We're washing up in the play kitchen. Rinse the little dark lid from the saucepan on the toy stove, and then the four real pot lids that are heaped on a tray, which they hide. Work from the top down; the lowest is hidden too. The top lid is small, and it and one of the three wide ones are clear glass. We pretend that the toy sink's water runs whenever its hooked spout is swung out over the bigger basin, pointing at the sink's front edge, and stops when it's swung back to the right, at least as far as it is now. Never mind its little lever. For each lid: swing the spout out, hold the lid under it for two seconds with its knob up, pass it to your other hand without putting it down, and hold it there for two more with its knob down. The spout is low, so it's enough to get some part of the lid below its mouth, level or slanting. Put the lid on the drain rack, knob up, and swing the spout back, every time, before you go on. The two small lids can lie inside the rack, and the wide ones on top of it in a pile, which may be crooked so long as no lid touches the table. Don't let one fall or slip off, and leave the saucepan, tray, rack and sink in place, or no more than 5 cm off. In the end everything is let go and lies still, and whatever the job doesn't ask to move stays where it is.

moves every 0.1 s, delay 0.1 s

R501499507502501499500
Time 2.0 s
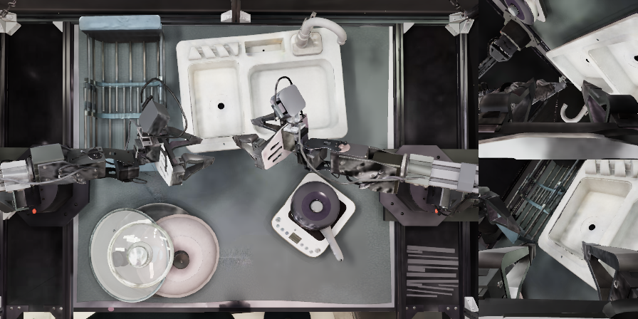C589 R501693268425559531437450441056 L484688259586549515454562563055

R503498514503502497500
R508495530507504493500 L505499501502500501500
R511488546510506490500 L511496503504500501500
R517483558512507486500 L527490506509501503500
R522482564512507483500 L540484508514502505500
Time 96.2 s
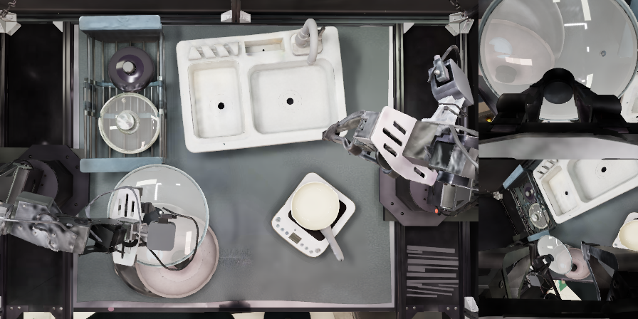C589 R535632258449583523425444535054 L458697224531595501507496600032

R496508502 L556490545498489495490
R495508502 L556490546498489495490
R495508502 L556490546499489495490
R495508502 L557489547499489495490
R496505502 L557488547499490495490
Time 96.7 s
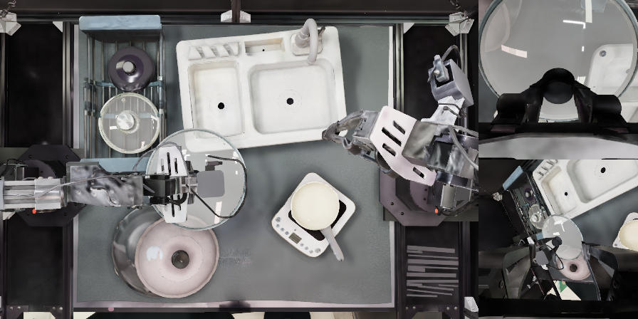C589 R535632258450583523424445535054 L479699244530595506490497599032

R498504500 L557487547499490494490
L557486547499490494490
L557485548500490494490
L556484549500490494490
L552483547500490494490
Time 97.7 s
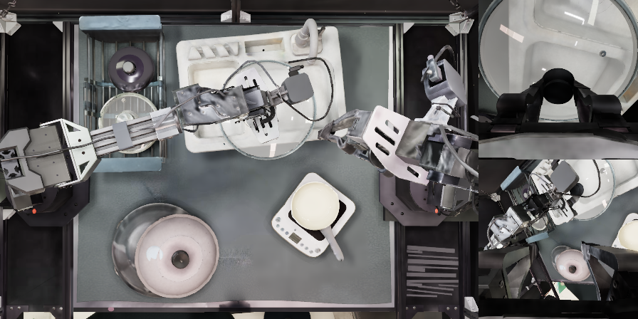C589 R534633259451584523424446535054 L518703284528595512465498594032

L519477518501500494490
L515475511501500493490
L511473505501501493490
L509472501501501493490
L507472499502501494490
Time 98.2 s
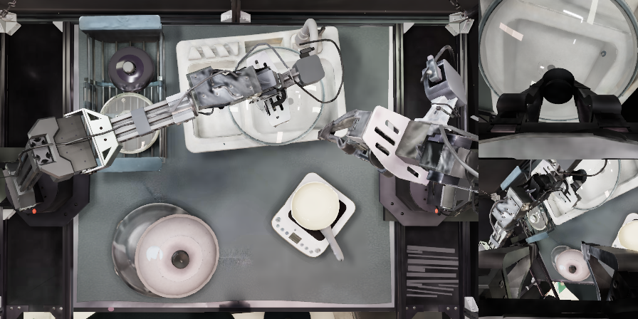C589 R534633258451584523424446535054 L522705291528595512465499594032

L507472500502500493490
L506473499501500494490
L507473499502501493490
L505475500502500494490
L504478500501500495490
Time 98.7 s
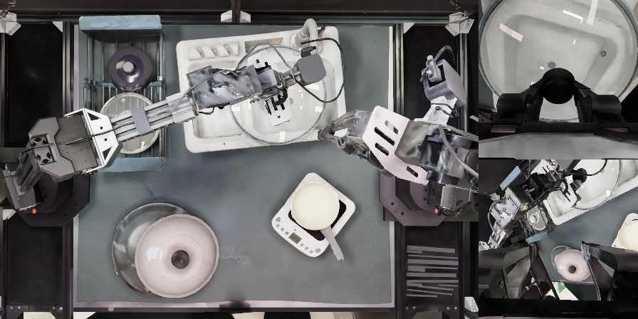C589 R534633258451584523424446535054 L523703291529595512465499594032

L502481498501501496490
L501487499
L501492499
hold
hold
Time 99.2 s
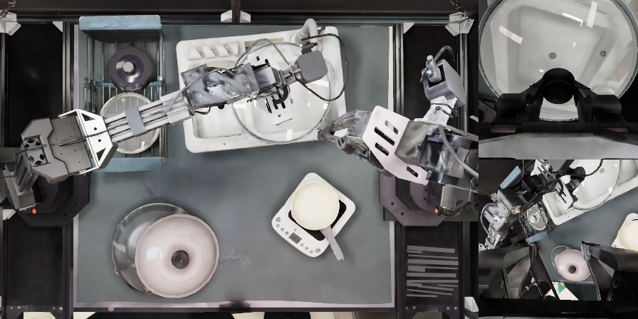C589 R534633258451584523424446535054 L524698291533593513465499594032

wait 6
L499502501
hold
hold
hold
L499502501
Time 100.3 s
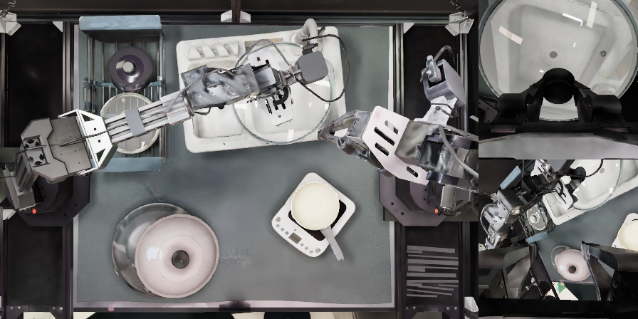C589 R534633258451584523424446535054 L524698291533593513466499594032

L499502500
L499502500
L499502500
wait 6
L499501500
L498500498
L493497490498499500490
L490492481
L487487473494504498490
L486485466491509498490
L487483473486517496490
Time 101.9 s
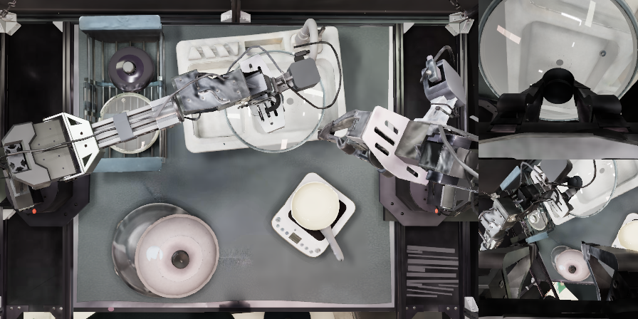C589 R534633258451584523424446535054 L519696285533594508468504595032

L489483481482523494490
L490484491478526490490
L490484500476526486490
L491481501477523479490
L492481499478521474490
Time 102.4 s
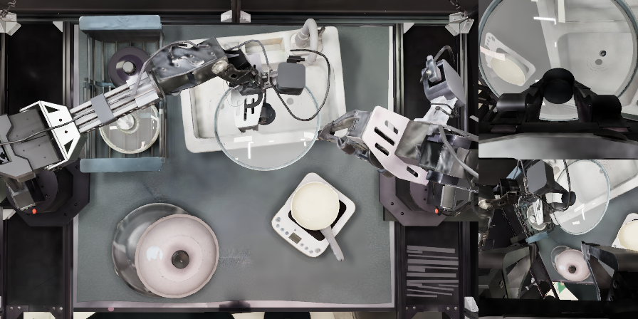C589 R534633258451584523424446535054 L515689278542586469509530595032

L492483494480516468490
L491481491482512465490
R496503501 L490480490486504461490
R493506502 L489481491489498460490
R482517505 L489483491493491461490
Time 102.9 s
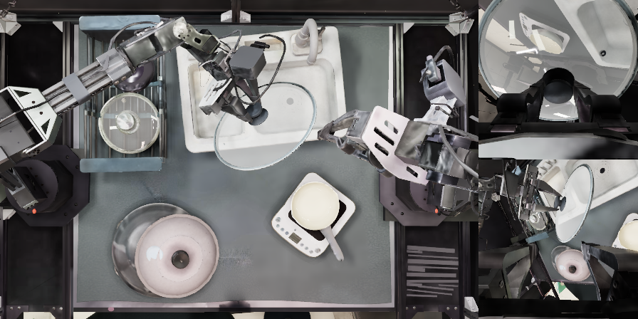C589 R533634259451584523424446535054 L510682275566549443548531582032

R473527508 L489484490495486463490
R466535510 L491487492497484470490
R465537512 L493490494497484476490
R471535513 L497494495497489485490
R476532512 L500499496496493492490
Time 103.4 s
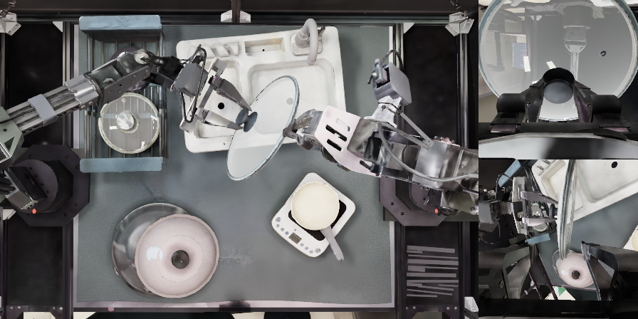C589 R521645261451584523423446534054 L505675272590512457542506590032

R482527511 L501501498496497497490
R486524509 L502503499496499499490
R491517507 L502504500496500499490
R495511506 L502504500496500500490
R498505505 L502504500497500500490
